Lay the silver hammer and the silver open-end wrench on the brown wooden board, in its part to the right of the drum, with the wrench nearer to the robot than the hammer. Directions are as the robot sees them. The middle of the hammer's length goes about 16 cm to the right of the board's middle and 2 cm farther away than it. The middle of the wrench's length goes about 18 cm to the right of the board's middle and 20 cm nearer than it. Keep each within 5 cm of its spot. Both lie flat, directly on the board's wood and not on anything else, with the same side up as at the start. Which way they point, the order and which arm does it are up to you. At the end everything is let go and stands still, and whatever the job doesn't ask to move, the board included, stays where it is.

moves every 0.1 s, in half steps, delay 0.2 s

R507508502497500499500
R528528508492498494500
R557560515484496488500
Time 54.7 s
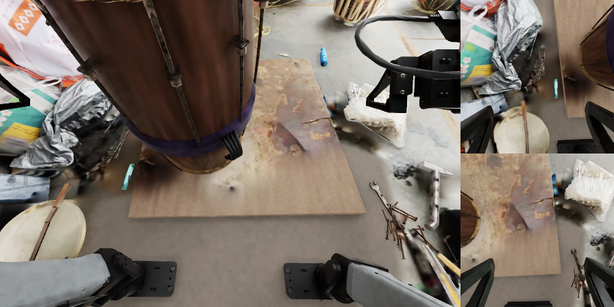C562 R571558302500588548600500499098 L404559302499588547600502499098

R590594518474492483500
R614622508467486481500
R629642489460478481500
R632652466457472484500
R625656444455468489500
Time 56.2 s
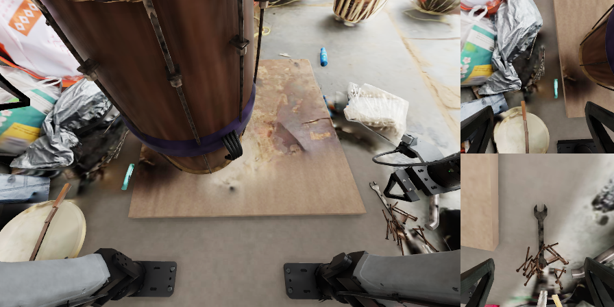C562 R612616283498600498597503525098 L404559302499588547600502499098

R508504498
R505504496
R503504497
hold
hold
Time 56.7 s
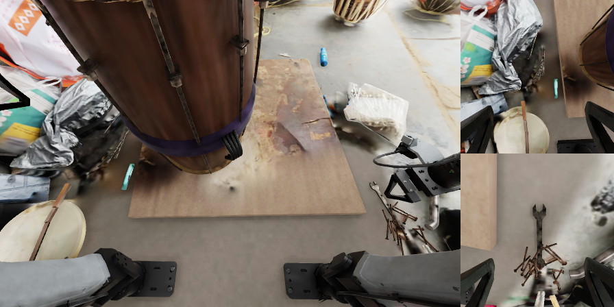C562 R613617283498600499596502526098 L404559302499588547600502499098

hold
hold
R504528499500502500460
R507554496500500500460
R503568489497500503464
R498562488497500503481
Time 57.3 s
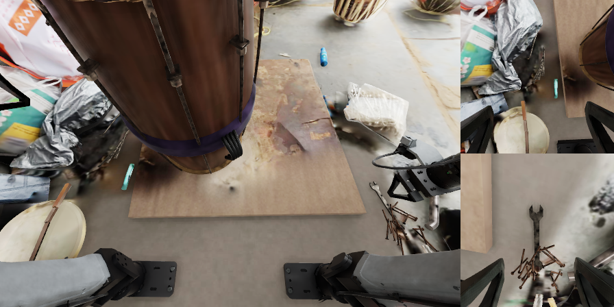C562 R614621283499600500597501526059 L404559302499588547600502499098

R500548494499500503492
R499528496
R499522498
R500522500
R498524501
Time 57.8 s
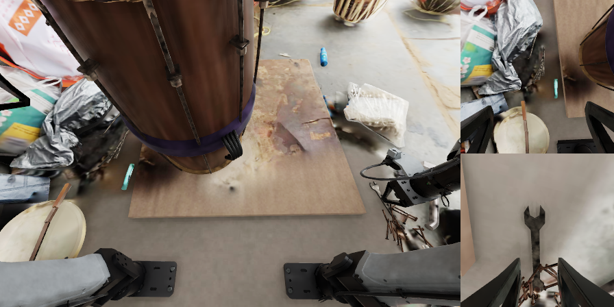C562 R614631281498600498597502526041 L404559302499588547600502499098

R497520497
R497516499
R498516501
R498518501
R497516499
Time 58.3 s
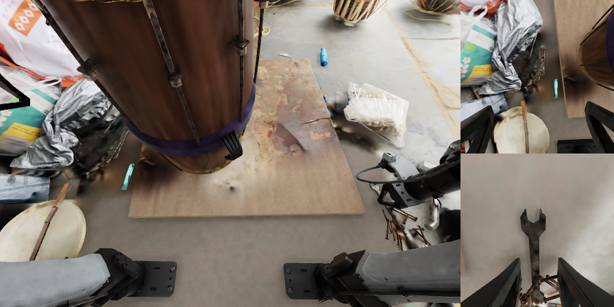C562 R615636281498600498597502526041 L404559302499588547600502499098

R497510499
R497510499
R497510499
R497510499
R496510499
R497510499
R496510499
R496510499
R496510499
R496510499
R495510497
R495510497
R495510497
R493508498498498501460
R491508497498498501460
R483506493497500505486
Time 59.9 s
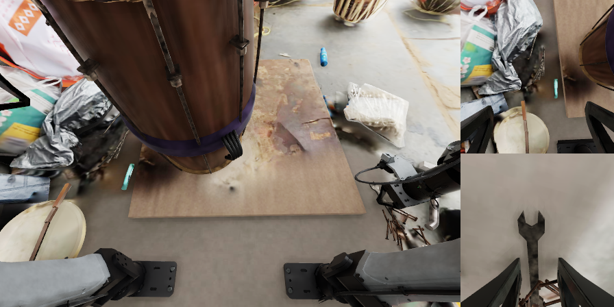C562 R615636282499600499597501526028 L404559302499588547600502499098

R483506493497500505492
R483506493497500505492
R483506493497500505492
R483506493
R483506493
R486506494
R486506496
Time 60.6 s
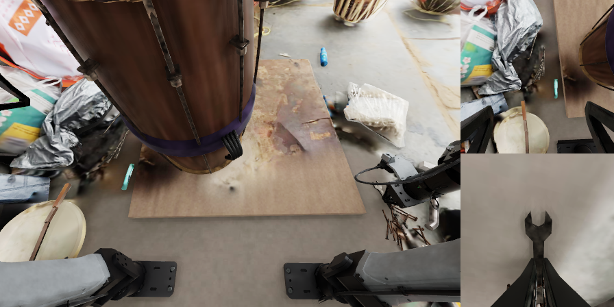C562 R616636282500600499597500526010 L404559302499588547600502499098

R486506496
R486506496
R486506496
R486506496
R488506495
R488506495
R488506495
R488506495
R488506495
R486502502
R484498509
R483498520
R481498533
R477498547
R478498555
R476498562
R476498569
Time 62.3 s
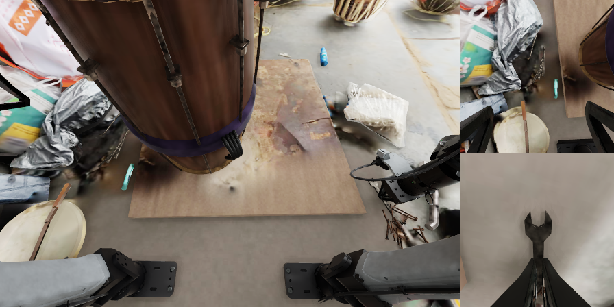C562 R613636285500600498597501526010 L404559302499588547600502499098

R471488574
R500500500500500500492
R500500500500500500492
R506504479
R504504486
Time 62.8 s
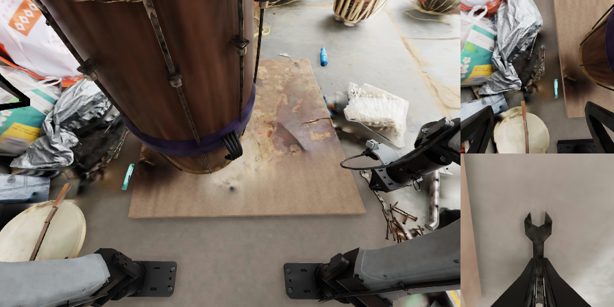C562 R609636291499600496596502527010 L404559302499588547600502499098

R505504488
R503504491
R503504491
R501500496
R497498499
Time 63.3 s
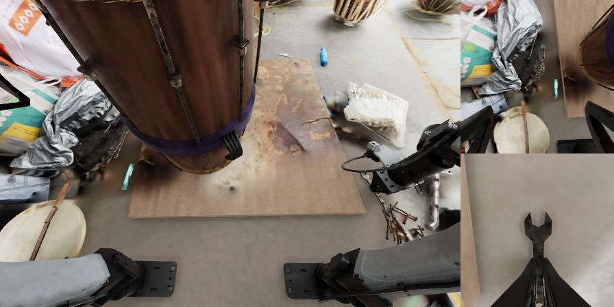C562 R609636290499600497596502528010 L404559302499588547600502499098

R493496511
R488494523
R486478534
R481462546
R486436549503508497492
R498412547510514493492
R486408542512524490492
R468408544515532489492
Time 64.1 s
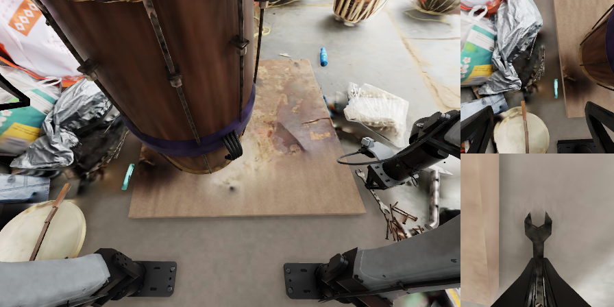C562 R604633291495599490596507526010 L404559302499588547600502499098

R450420547517536486492
R439434547517540488492
R431448541516544491492
R424460531513546494492
R417470524511548496492
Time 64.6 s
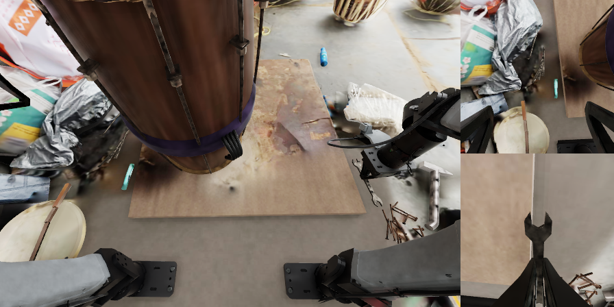C562 R593623296498600492600503509010 L404559302499588547600502499098

R415472523511548496492
R416472525511548496492
R416472527511550496492
R416478527512550498492
R416482525512550498492
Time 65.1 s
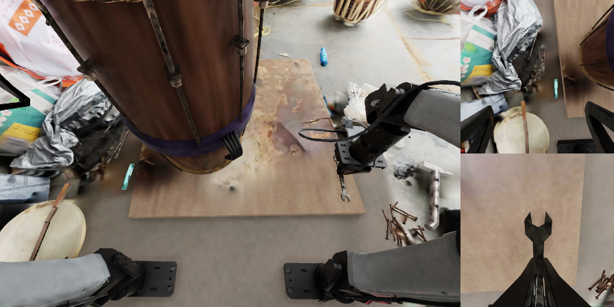C562 R576622298499600492599499486010 L404559302499588547600502499098

R443480520513538500492
R450486522515534500492
R455492525515530500492
R451496524512526498492
R465490522512520498492
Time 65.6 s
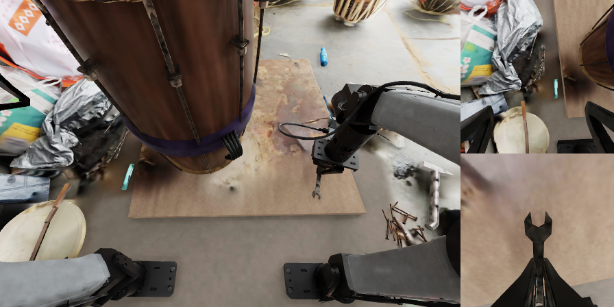C562 R564624298499600491594498467010 L404559302499588547600502499098

R479498519511514501492
R486504517509510501492
R488508516509506501492
R486508517506502500492
R486506517506502500492
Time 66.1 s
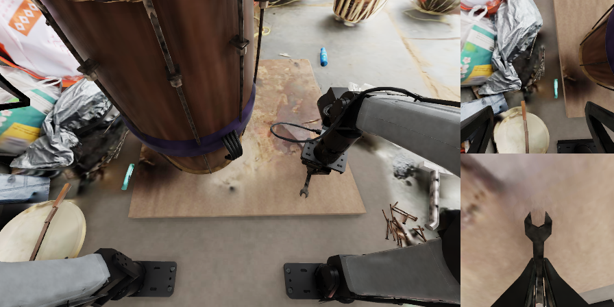C562 R560627299500600494591498458010 L404559302499588547600502499098

R486506517506500500492
R488504516507500502492
R488504516506500500492
R488498516506500500492
R488494516507500502492
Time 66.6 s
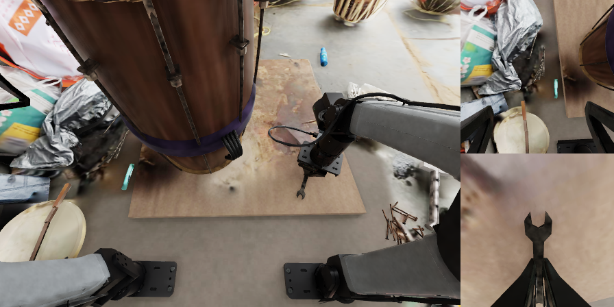C562 R559631299500600494591498458010 L404559302499588547600502499098

R491490518507502502492
R491490518507500502492
R493490517506500500492
R493490517506500500492
R493490517506500500492
R495490516506502500492
R497490516506502500492
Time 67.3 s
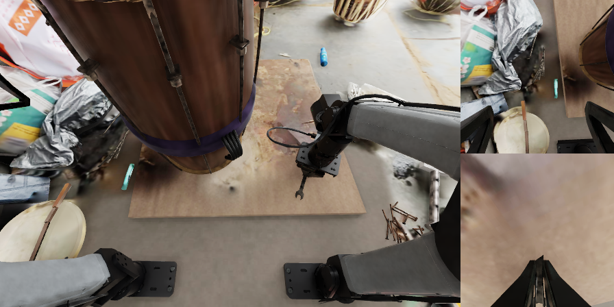C562 R558631299500600494591498458010 L404559302499588547600502499098

R498490513
R500492513
R501492508
R500494506
R501496502
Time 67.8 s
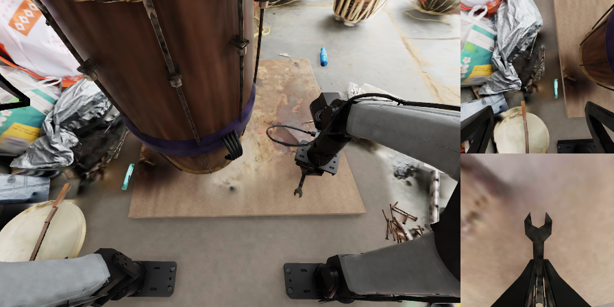C562 R557631301500600496590498457010 L404559302499588547600502499098

hold
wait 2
R500498500500500500524
R500498500500498500524
R500498500500498500516
hold
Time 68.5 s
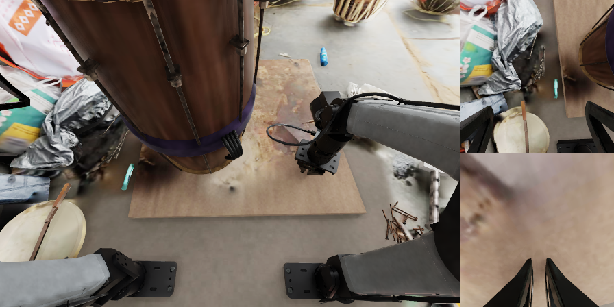C562 R557630301500600496590499457032 L404559302499588547600502499098

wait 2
R500482500
R500466500
R511444501503500501500
R521434502
R544442499506500498500
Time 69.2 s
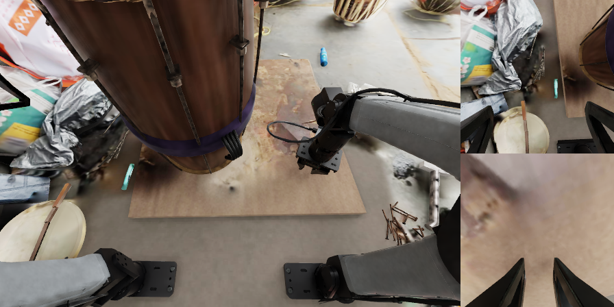C562 R557627301500600497590499457032 L404559302499588547600502499098

R565456500508502498500
R582476493505502496500
R587488491505500494500
R589498489503496495500
R589502484502496493500
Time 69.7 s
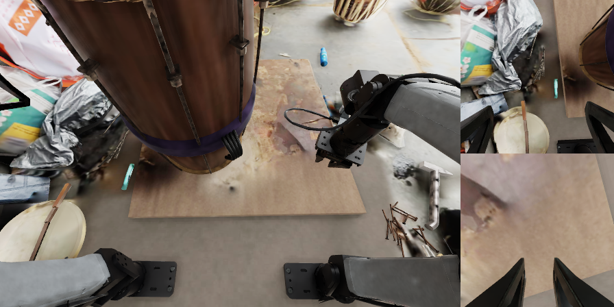C562 R567616302499600502589502455032 L404559302499588547600502499098

R590506486502496493500
R589508489504496492500
R590510486504496492500
R590512486502496493500
R589512484501496496500
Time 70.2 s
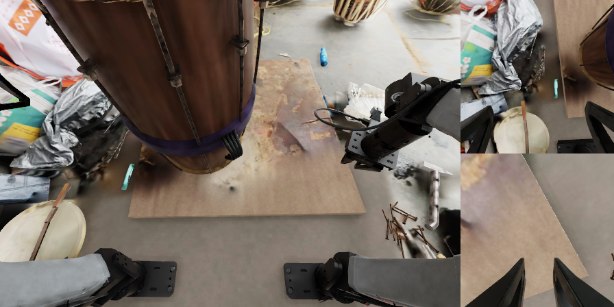C562 R584615301502600507588502453032 L404559302499588547600502499098

R588514487501494496500
R589518491501494497500
R587522489499496498500
R585522490500496500500
R583520490502496499500
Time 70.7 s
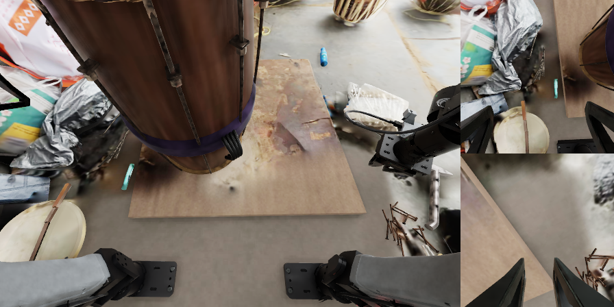C562 R604615299507599512588500452032 L404559302499588547600502499098

R583520490504496499500
R583520490
R583522490503496501500
R583524490503498501500
R582524489505498503500
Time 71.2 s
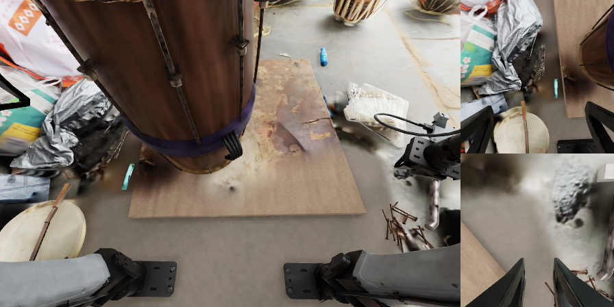C562 R619616298510598516588499452032 L404559302499588547600502499098

R583524490505498503500
R583524490505498503500
R583526490504498501500
R554526493
R550526492
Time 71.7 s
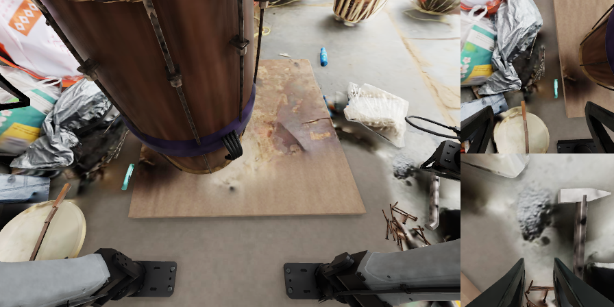C562 R638616296512597521587499451032 L404559302499588547600502499098

R548526493501498504500
R551526488
R533530485500500506500
R525530488500500506500
R524530488501500508500
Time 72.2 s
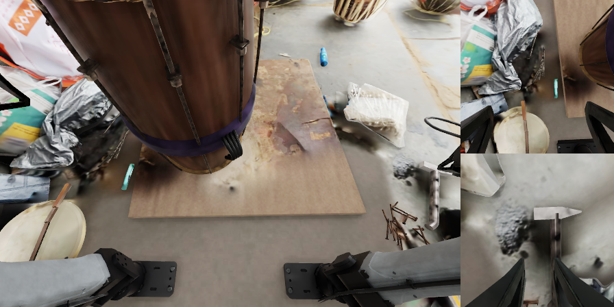C562 R648616297515596523587498451032 L404559302499588547600502499098

R528528489500500506500
R525530488500502506500
R519530488499502509500
R517530488499502509500
R519532488499500509500
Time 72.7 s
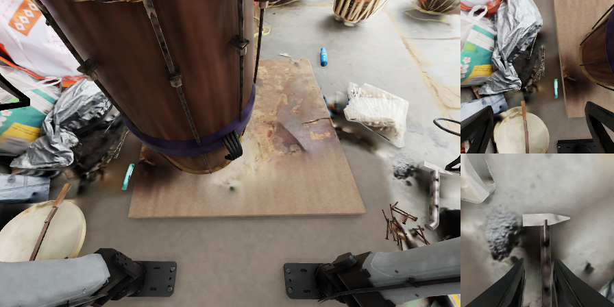C562 R653616297516596525587498451032 L404559302499588547600502499098

R517532486499500509500
R510532486499500509500
R504532486499502509500
R503530489498502507500
R503530489496502508500
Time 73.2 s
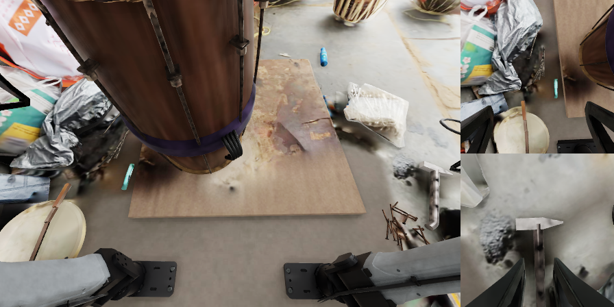C562 R656616296516595526588499452032 L404559302499588547600502499098

R502532487496502508500
R503530489496502508500
R501526489498502507500
R499516492
R499508496
R497504499
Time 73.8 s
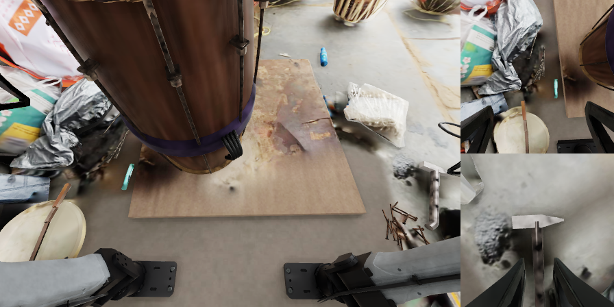C562 R656619295514596525587500451032 L404559302499588547600502499098

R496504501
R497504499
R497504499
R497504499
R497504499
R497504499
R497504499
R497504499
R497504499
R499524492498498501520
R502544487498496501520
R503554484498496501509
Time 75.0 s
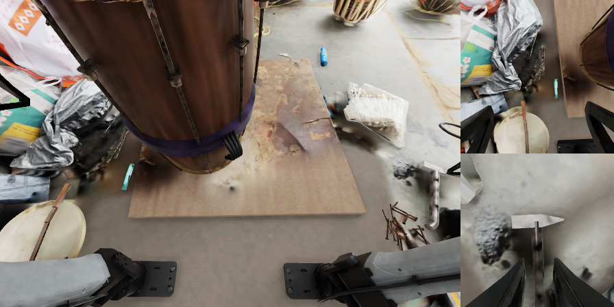C562 R656620295513596525587501451043 L404559302499588547600502499098

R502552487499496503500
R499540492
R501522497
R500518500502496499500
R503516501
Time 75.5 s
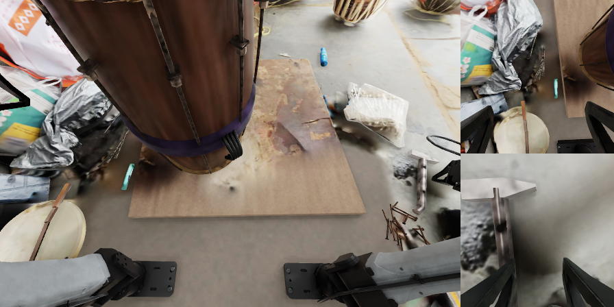C562 R656630292511596524588502453052 L404559302499588547600502499098

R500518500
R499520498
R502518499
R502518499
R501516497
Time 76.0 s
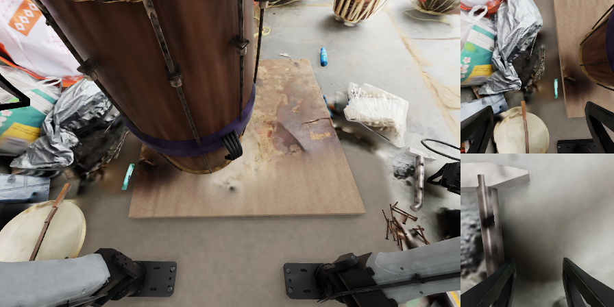C562 R656634292511596525589502454052 L404559302499588547600502499098

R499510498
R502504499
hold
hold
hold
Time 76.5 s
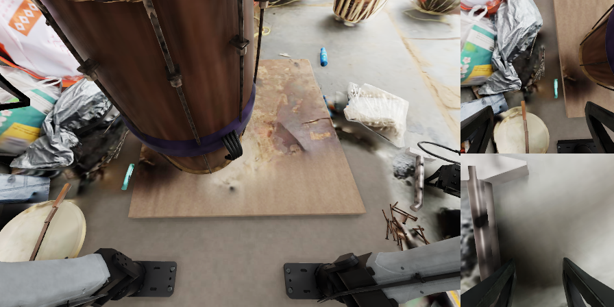C562 R656636292511596525589502454052 L404559302499588547600502499098

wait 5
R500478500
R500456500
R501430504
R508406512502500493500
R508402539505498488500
